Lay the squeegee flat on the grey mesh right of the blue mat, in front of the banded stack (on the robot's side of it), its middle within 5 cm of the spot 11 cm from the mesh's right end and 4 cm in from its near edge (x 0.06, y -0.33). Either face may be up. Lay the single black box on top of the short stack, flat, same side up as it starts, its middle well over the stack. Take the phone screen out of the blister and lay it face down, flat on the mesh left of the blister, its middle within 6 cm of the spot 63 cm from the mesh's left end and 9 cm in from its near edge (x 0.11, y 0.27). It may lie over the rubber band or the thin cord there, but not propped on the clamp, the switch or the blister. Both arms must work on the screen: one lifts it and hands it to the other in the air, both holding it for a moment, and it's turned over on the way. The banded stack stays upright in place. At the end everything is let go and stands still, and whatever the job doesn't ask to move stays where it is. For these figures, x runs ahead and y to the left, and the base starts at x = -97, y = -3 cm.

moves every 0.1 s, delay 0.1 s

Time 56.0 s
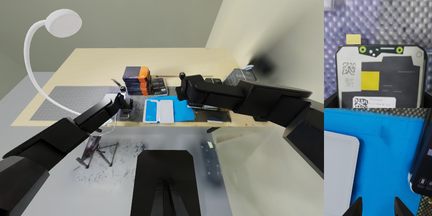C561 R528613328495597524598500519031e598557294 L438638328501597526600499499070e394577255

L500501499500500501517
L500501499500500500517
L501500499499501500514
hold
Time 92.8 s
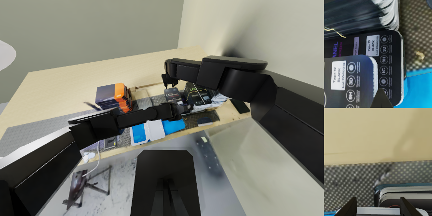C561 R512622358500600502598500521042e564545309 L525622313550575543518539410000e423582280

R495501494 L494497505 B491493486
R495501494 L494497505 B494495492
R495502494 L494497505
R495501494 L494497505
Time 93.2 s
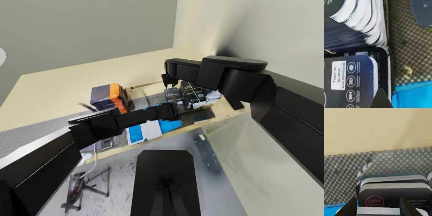C561 R512622358500600502598500521042e563545310 L525622313550575543518539410000e423582280

R495502494 L494497505
R495501494 L494497505
R496505495 L495500506
R497508496 L496504507
R499511497 L498507508
R501513498 L498509508
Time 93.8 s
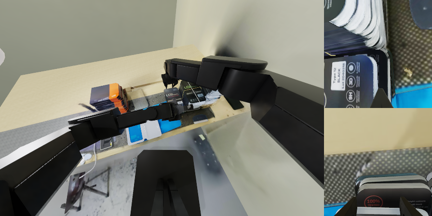C561 R512623359499600503597500522042e563545309 L525622314551575543518539410000e423582280

R501513496 L497507507
R500514494 L496507505
R499515494 L496508505
R499513493 L496507504
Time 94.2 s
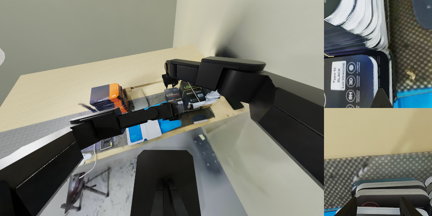C561 R512625360499600503598500522042e563546309 L526624315551575543518540410000e424582281

R499514492 L496508503
R498515492 L495509503
R498514492 L495508502
R497512491 L495506502
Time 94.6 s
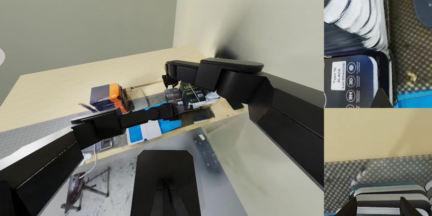C561 R513626360499600503598500522042e562547309 L526626315551575543518540410000e425582281

R497509492 L495504502
R497509492 L495504502
R498509492 L495504502
R497509492 L495504502
R497509491 L495504502
R497509492 L495504502
R497509492 L495504502
R497509492 L495504502
R497509491 L495504502
R497509491 L495504502
R498509491 L495504502
R498511492 L495505502
R498512492 L495507502
R497510496 L496505497
R496507499 L497503493
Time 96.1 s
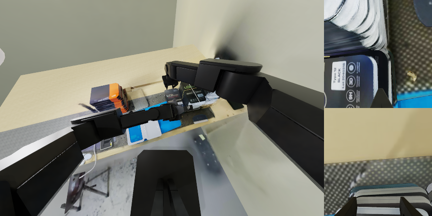C561 R512627361499600503597500522042e561547309 L526627315550574544519540410000e425583280

R496505503 L499502487
R498502507 L502499482
R499493509 L504491478
R499483510 L506485475498503498500
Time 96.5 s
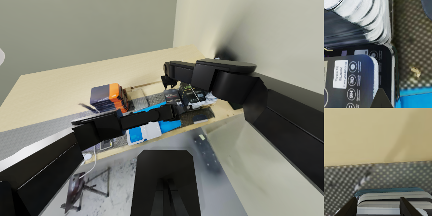C561 R511628361500600499597501523042e558547309 L524626315546575547521542412000e425583280

R497473510 L504478472498504497514
R494463512503501501500 L498475471499503498510
R487457507503499501500 L487473470498503498533
R486456503503499501500 L481472468498503498525
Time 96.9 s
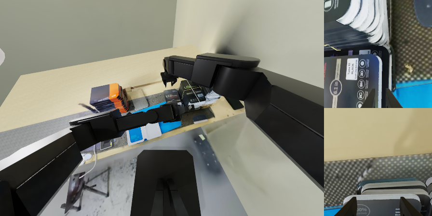C561 R510619362501600498598499521042e558542311 L523617311547575547521542412020e421582279

R483455502503499502500 L476472468499503498540
R482455501503499502500 L478471467499504497528
R489470503503499501500 L488482472498504498515
R493484504502499502500e499486502 L498492479498504498500e493503489
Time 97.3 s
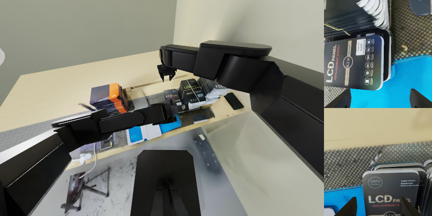C561 R505606361501600499597499522042e559536312 L513608305547575548521543412059e413579277

R498494504e499491501 L504499483498503498500e500506491
R501493507503500499500 L505501483497502498500
R500491508503500500500 L505503480497503499500
R499492507503500500500 L504502481497503499500
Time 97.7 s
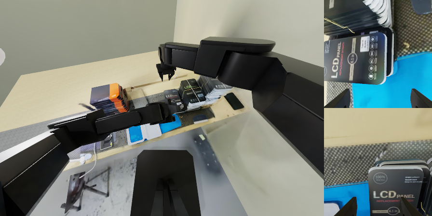C561 R505606360500600497598501522042e558534312 L512607305547574548522542412059e412579275

R499494506 L504501485498503499500
R500496503 L502500492
R500497502 L501500496
R500498501 L501500497
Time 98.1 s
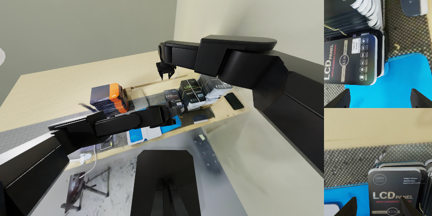C561 R504605361500600499598500522042e558533313 L513608302549575545520541411059e412580274

R499498501 L501499498
R500498501
hold
hold
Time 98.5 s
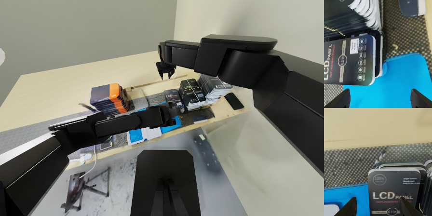C561 R504604361500600499598500522042e558533313 L513608302549575545520541411059e412580274

hold
hold
hold
hold
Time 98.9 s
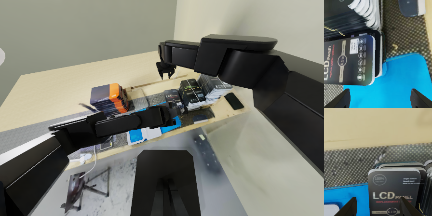C561 R504604361500600499598500522042e558533313 L513608302549575545520541411059e412580274

hold
hold
hold
hold
